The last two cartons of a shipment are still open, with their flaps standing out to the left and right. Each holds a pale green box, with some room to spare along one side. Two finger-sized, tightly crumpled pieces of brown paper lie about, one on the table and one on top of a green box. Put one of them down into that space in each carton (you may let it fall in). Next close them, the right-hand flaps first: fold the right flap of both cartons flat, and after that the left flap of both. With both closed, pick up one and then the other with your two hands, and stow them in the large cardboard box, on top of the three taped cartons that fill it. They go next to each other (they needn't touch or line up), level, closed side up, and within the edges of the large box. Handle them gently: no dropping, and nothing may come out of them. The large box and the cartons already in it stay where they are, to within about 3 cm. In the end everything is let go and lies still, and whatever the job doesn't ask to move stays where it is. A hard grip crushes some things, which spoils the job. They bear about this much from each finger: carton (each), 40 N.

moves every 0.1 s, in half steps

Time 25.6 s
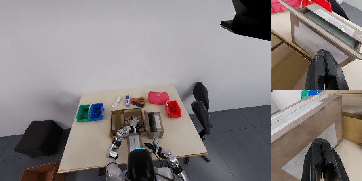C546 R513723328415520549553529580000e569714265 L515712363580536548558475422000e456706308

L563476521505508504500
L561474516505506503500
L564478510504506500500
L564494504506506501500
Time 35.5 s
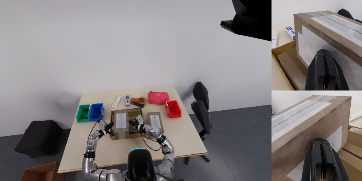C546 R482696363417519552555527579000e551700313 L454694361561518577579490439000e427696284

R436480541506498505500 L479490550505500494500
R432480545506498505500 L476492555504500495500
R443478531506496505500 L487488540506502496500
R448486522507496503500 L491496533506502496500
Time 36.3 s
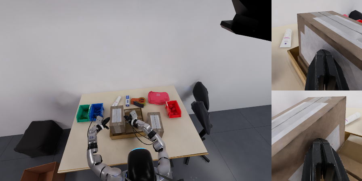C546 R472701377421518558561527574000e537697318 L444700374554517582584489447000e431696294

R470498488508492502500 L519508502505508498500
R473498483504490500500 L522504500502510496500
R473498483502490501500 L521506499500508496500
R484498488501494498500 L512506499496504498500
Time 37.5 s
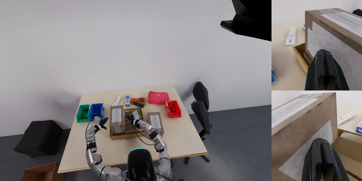C546 R477702378422520560563526573000e540698317 L439701374553519583585490448000e431694295

R492454498 L496468503
R493466501 L499478502
R493474501 L500484500
R493474501 L499484502
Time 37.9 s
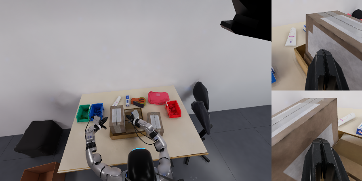C546 R476700378422520559563526574000e540697318 L439699374553519583585490448000e431693295

R493474501 L499484502
R494476499 L497486501
R494482499 L499488502
R496490498 L499490502
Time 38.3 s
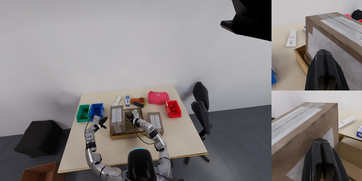C546 R476698378422518559562525574000e540696318 L439698374553519583585490448000e431693295

R496492498 L499494502
hold
hold
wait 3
R519502498504500495514 L500484491502504505500
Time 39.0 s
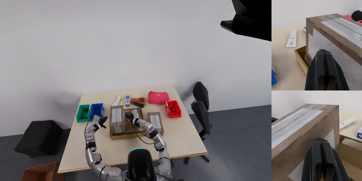C546 R476697378421518559562524575001e540696318 L438697374553518583585490448000e431692295

R537506498508498493506 L501468485503508512500
R561510493514496489500 L508458479503512517500
R573516491516496485500 L513460477502514519500
R566512487515496487505 L514472480499512515500
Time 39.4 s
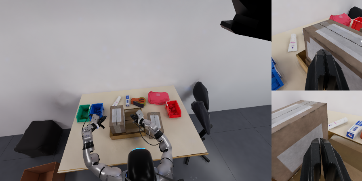C546 R487698377422518560562514577003e549697316 L439689371556520580582500443000e429688294

R562508485517494488508 L521480483499512515500
R570510487518494486507 L527486486499512517500
R580510490521496483500 L531486486499512520500
R579508489521496483505 L538490489499514520500
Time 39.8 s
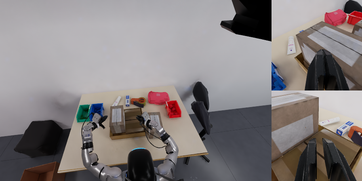C546 R500700375422519559560500580010e559697311 L443685368559525576577508437000e428686293

R580506490521496483505 L546494491499516521500
R582504490519496483500 L550498493499516521500
R584504491520496481506 L558502494498516523500
R585506494521498479505 L565506498497516525500
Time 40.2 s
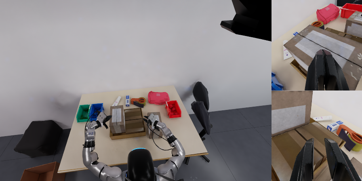C546 R514701373422521559557484581017e567695305 L453683367564533570568518429000e429684295

R585506494521498479500 L569508500497516525500
R588508497519498478506 L574514502497514525500
R590506497520498476506 L577518501497514525500
R588508497519500478500 L577516501498512523500
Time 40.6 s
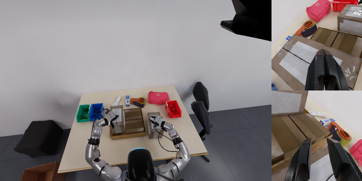C546 R527702372423524560551467579024e572693300 L467683367565542563557527423000e432682299

R585508498518500476505 L574522502497510521500
R585510498517500475505 L575524500497510521500
R585510498517500475500 L572526501497510521500
R584514496515502474505 L571530500499508520500
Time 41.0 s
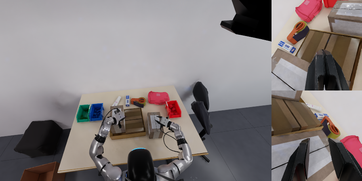C546 R540702372426528561544452576029e574692298 L481686366565550557547532418000e436681305

R584514496516502472505 L570534502500506518500
R580516494514502471500 L568534501500506518500
R575520491513502473505 L564538504501504516500
R570518489511502472505 L562548505501504516500
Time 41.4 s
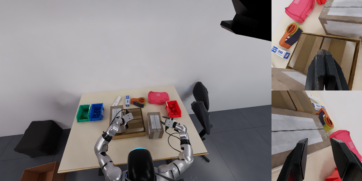C546 R551705371430533563535439571035e574691297 L493693366562557554540536416000e443682310

R565518489511502472500 L558550503502504514500
R558526490511502472505 L551554504502504514500
R550530488511502472505 L549558504503504512500
R541534488508500475500 L545560504501502512500
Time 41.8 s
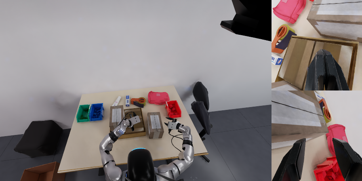C546 R558708369435539565524429566041e574691297 L504703366560561551533539414000e449686313

R532544489508500475505 L542566505501500512500
R528554489506500474505 L541568506501500512500
R519554489506498474500 L539566506501500512500
R518542491501500483500 L523542507503500508500
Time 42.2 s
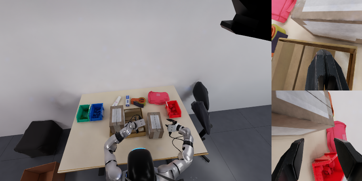C546 R561714369439543566512422562045e573693298 L511714366557565550530540413000e455690315

R511540490500498487506 L520532505504500506500
R506540492500498487506 L522530504502500505500
R503538493500498487500 L528532502
R503534493499498488500 L521528503502500505500
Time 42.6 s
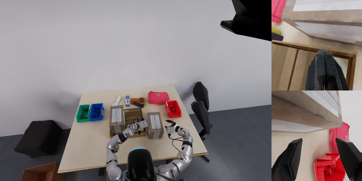C546 R560719368440546565505421561051e573694299 L515719366556567550528541413000e459692315

R505532494500500491500 L517522501
R510526494499500493500 L513516502
R507522494499500493500 L513512502501500503500
R505522494498500495500 L514510502
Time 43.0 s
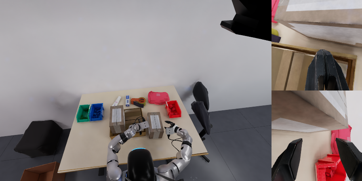C546 R559722368441547565501420559051e572695299 L517722366555568549527541413000e461693315

R501522494 L517510501
R499524493498500495500 L517508501503500504500
R501524494496500494500 L517506501
R505520494 L510502502
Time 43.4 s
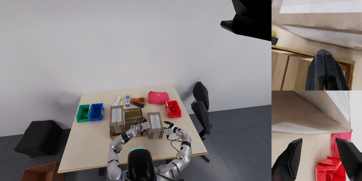C546 R557724368440548564498419559051e572695299 L519724365554568549527541413000e463694316

R510516494 L505500503
R512510494 L504498502
R512510494 L504498502
R512510494 L505498503
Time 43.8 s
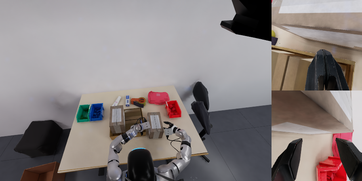C546 R557725368441549564498419559051e572695299 L519724365554569549527541413000e463694316

R512508494 L505498503
R509506495 L504498502
R505502498
hold
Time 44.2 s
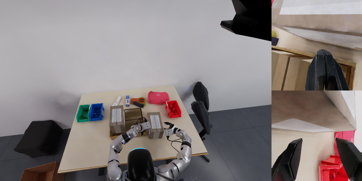C546 R558726367442550564498420560051e572695299 L520724366553568550527542413000e464694316

hold
hold
hold
R494498499502498501500 L506500501
R487498500503496504500 L513500502
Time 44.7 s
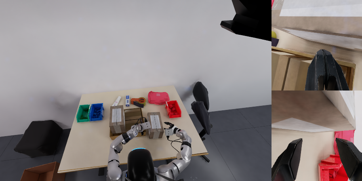C546 R558726367441550564498420560051e572695299 L521723366554568550526543413000e465694316

R476498500503494504500 L520500501499502502500
R470500499503494504500 L524500500
R463498498504492506500 L527498495500506500500
R467492500504492506500 L529496490500508496500
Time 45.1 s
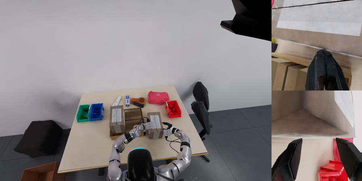C546 R554726367438547563498419559051e572696298 L525723365554568549525543413000e468693316

R473490501504492506500 L522492491500508496500
R476490500505492504500 L522490491500508496500
R479476499504490506500 L522476491500508496500
R481462498506490507500 L525464490502508496500
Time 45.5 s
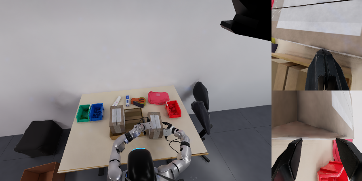C546 R554725367438547563498419559051e573695298 L525722366554569549524543413000e469691317

R486438498506488507500 L528440489503510495500
R488420497506486507500 L528424487501510494500
R486406498506486507500 L525410485500510496500
R481398498506484510500 L518404486500508496500
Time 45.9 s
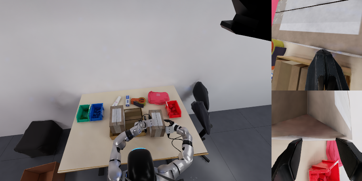C546 R555713367435546561498419559051e574691298 L527709365554568549522544413000e470684318

R474408499506484510500 L512416488497506496500
R471422500505486509500 L507432490497504496500
R474452499505488504500 L509462491497506496500
R477472498505490503500 L513482491498506495500
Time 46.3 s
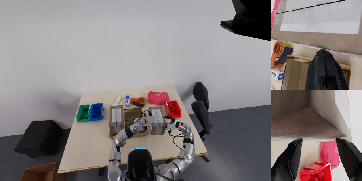C546 R555703367433545559498420559051e574688299 L526699365553569549523544413000e471677318

R479482499507492503500 L515494492498506495500
R479484499507492503500 L515492492500506496500
R479484499507492503500 L515494492500508496500
R480484499506492505500 L516494490500508496500
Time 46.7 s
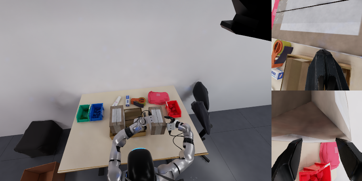C546 R554702367432545558498419559051e574687299 L526699366553569549524544413000e471677318

R482486500506492505500 L516492490500508496500
R485490499507494503500 L516494490500508496500
R485490499505494503500 L516496490500508496500
R485490499505494503500 L516496490500508496500
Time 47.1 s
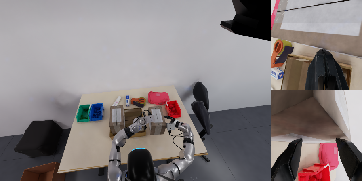C546 R554702367432544558498419559051e574687299 L526699366554569549524544413000e471677318

R485492499504494502500 L517496488499508497500
R485492499505494503500 L517496488499508497500
R485492499505494503500 L517498488499508497500
R485492499504494502500 L516496490499508497500
R485492499504494502500 L516496490501508498500
R485492499504494502500 L516496490501508498500
R485492499505494503500 L516496490501508498500
R485492499505494503500 L517496488501508498500
R472480502505492503500 L504486491501506498500
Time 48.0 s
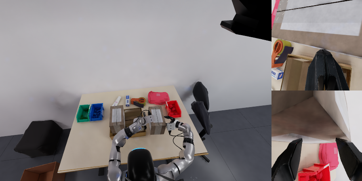C546 R554702367431543558498419558051e574687299 L525699366554569549524543413000e470677318

R461468503505490504500 L492474494
R434464508503488504500 L469470496498504499500
R418468510502486505500 L452474499497504501500
R429478508503488504500 L467484495497506501500
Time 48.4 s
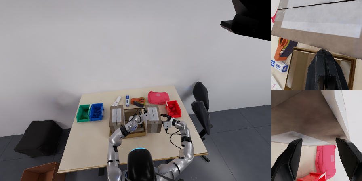C546 R545697369428541555498418558051e574686300 L516694368552569551527543414000e465674318

R429488510502492501500 L464492496496506503500
R421494511502492501500 L457496497496504503500
R420492510504492502500 L458496500
R420494510503492499500 L456502499496504503500
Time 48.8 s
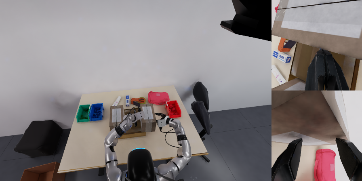C546 R534696371427541554497419558051e572687303 L506693370549571551528542414000e458673317

R413496510504492497500 L451504501496504505500
R418494510503492499500 L455502501496502503500
R419498508504494497500 L459506503496502503500
R414500508504494497500 L454510504496502505500
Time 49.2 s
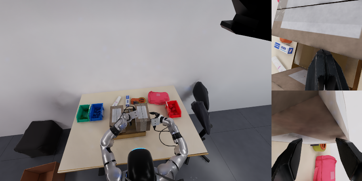C546 R523697374427543554496419559051e568688306 L495694371545573551530541414000e452672315

R414504508505494498500 L454516504493500506500
R422508505506494496500 L461522503493498506500
R440514500506494496500 L479528501493498506500
R455518496506496496500 L492530498493498506500
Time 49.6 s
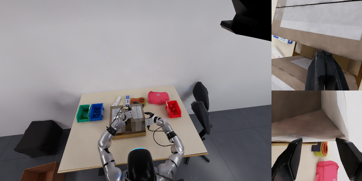C546 R514700376429544555495419559051e564690309 L486697373540576551533540414000e449673313

R468516493506494496500 L504528497494500504500
R473520492502494496500 L512530494492500503500
R476516491501494498500 L512526493492500503500
R477510489501492498500 L512518494495500502500
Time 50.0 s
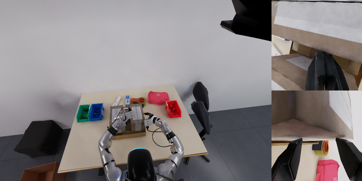C546 R514703376431545557495419558051e564691309 L485700373537579550534538414000e450674314

R486504493501494498500 L499512497497498501500
R497506496502498496500 L488510501496496503500
R509506500500500496500 L479510501496492505500
R517506501501502494500 L471510501496490505500
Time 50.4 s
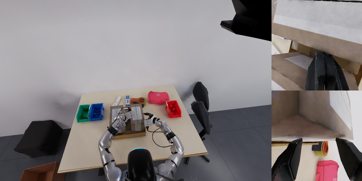C546 R513703376430545556494418558051e564691309 L485701372536579549535538414000e450674314

R520508505499504493500 L476508500498490504500
R525500508498508495500 L475498501498490504500
R531490508498510495500 L471490501496486505500
R529480509500508496500 L472482502496488503500
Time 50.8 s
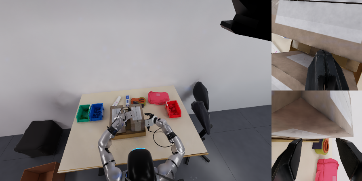C546 R516703376432547556493419558051e565690309 L484699372535580549535538414000e450673314

R516472508501506498500 L474478503496488503500
R512480508 L477490502496490503500
R514492509499506497500 L476498504498490504500
R512498508499506497500 L479506501496492503500
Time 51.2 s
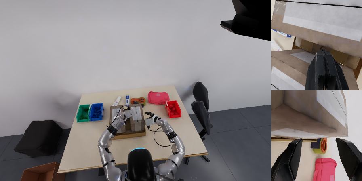C546 R516700376432546556493419558051e565689309 L484697372534580549535538414000e450671314

R514498509499506497500 L481506502497492501500
R514500509501506498500 L480506504499492502500
R512500508501506498500 L480504504499492502500
R510498507501506498500 L483504503499492502500
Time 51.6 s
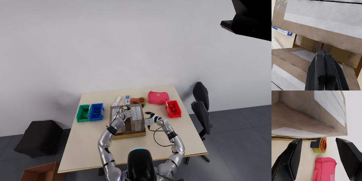C546 R516699376432546557493419558051e565688309 L482697372532580550537538415000e450671313

R508500506 L490504502
R505500503 L493504501
L496504500
hold
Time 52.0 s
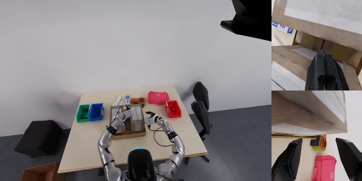C546 R517699377434547558494419558051e565688309 L481697372531581550539537416000e450671313

hold
hold
hold
R510498494497496501500 L499492488501500498500
R520496485497492501500 L498484477503498495500
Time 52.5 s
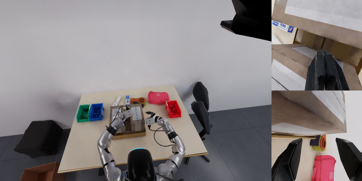C546 R518699376433547558493419558051e566688308 L480697372530580551539538416000e448670312

R535492472494486504508 L495472455502496490514
R544488463490482506508 L496466438501498489510
R547482456490480506518 L488466428498498490535
R549478453490480506514 L480470426498498490528
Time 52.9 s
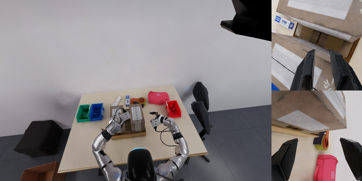C546 R527697370428549549488421561068e570686305 L476691362532578553544537418029e441669308

R536482462492484507507 L484480441497498492516
R528482465494486508510 L485486448496500494533
R526482468495488506509 L483490456495500496532
R527482471496488505505 L479492461495498496518
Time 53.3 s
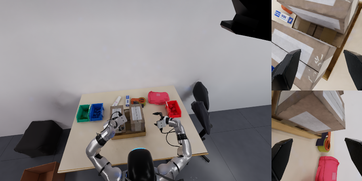C546 R532693364423548541485423562080e572685302 L471688354533578554547536419067e435668302

R521486475495490506500 L485496466
R516492481496492505500 L490498475
R514492485496494505500 L492498479496500498513
R512494488496494503500 L493500481496498498513
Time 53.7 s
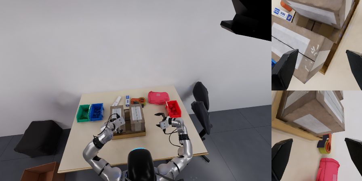C546 R535691361420548537483424562080e573684302 L469687349533578553548535420077e433668298

R512492488496496503500 L493500483496498498507
R510490489498496504500 L492500485
R510490489498496504500 L492502485e492490480
R510492489498496504500 L492502485495500497500e490490480
